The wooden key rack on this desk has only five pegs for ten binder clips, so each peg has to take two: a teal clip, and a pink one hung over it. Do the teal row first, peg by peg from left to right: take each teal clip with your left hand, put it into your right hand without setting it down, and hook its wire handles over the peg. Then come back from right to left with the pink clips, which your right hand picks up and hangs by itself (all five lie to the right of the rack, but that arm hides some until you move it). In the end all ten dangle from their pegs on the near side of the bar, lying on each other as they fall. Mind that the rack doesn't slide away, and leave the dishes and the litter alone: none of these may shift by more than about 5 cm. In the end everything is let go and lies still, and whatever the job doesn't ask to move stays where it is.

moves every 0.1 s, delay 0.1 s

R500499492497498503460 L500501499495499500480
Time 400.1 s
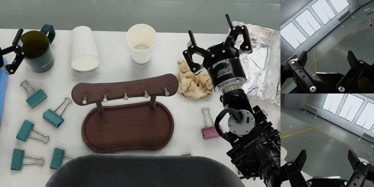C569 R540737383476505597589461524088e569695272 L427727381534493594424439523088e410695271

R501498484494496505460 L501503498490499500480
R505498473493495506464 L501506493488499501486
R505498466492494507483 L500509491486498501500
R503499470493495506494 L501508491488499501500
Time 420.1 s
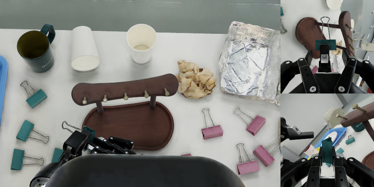C569 R470748314415509552544566561020e566704256 L471744310530565570472576442068e394693246

R503496503502499504490 L498499498502510502500
R506489506501498506490 L495499499503513504500
R509482510501498507490 L493498500505516505500e484480501
R512481512502498505490e512494512 L493499501505517505500
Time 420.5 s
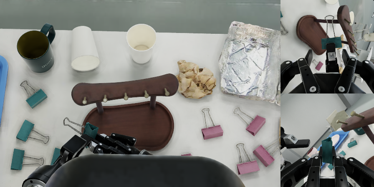C569 R473744317414500550537568563020e567703257 L471744309542563566459577452068e389687246

R512481512501499504490e514493513 L490501501504516506500
R512479513501499504490 L489501503505517506500
R512480512500499504490 L489501504505517506500
R512479513500500503490 L487502504505516507500
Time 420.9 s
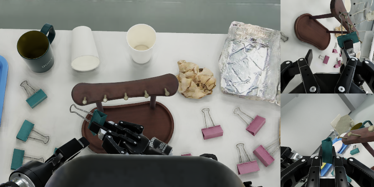C569 R478736322413495549532570564020e572701261 L469744309553563557443576469068e384679249

R511479513499500503490 L488502505506516507500
R510479514498501504490 L487503506506516507500
R508479513498502504490 L487503507506516507500
R502482510497503504490 L486504507506516508500
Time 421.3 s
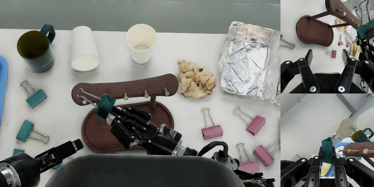C569 R482727327415491551529573561020e576699262 L465745310561563548432572491068e381672252

R498486508495504504490 L485505507506516508500
R492495503494505503490 L485505508506516508500
R488503498494506502490 L484505508506515508500
R485508494493506502490 L485506508506515508500
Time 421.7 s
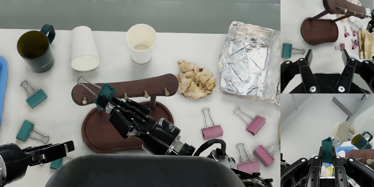C569 R480725330420492559531579553020e576700261 L459748312564567538425564514068e381669255

R483511491493505502490 L484507508505516508500
R484512492493505501490 L484507508505516508500
R486513492493506501490e486505496 L485507509506515508500
R489512493494506501490 L486508507506515509500
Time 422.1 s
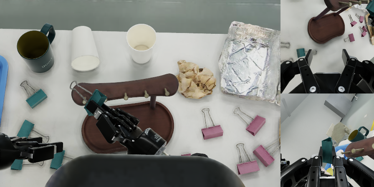C569 R475730328426497567534584542020e570703258 L452752314564572528424553537068e382667259

R490512495494506500490 L485508507505515509500
R493510497494506499490 L485509507505515508500
R495509497494506499490 L485509507505515509500
R497504498497503500490 L486510505505516509500
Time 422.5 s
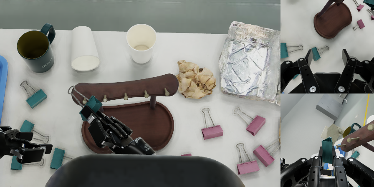C569 R473735327432504574539587531020e567704256 L446756315559579519428540557068e383666264

R497500497 L486510506505516509500
R498499498 L486511505505515509500
R499500499 L487510505505515509500
Re501497507 L487511504504515510500
